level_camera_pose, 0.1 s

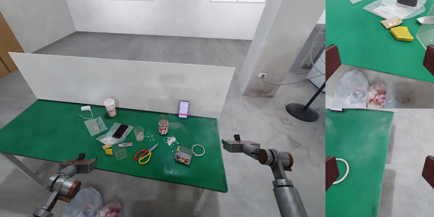R 406 761 567, -3 66 75, 100 2 2, 84. L -434 817 485, -2 67 74, 100 0 3, 84. Base. Camera 950, 0 66 75, 100 0 0
R602690392497566575600502502084 L391704371498567574600500503084 B500500500

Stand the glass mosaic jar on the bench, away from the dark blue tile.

B510501501
